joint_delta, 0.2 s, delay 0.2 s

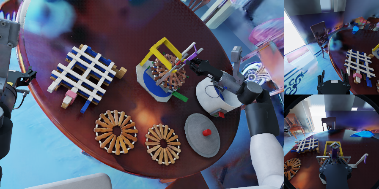R joints 5 53 6 -74 34 12 56, 526 -394 211, 73 58 -36, 62 -78 0, 18. L joints 8 18 3 -126 -23 60 8, 465 219 177, 81 -11 -58, -15 -99 -2, 70. Camera 136 197 697, 38 -51 -77, -22 -86 46

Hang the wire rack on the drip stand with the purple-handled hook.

R452518538497513490518482
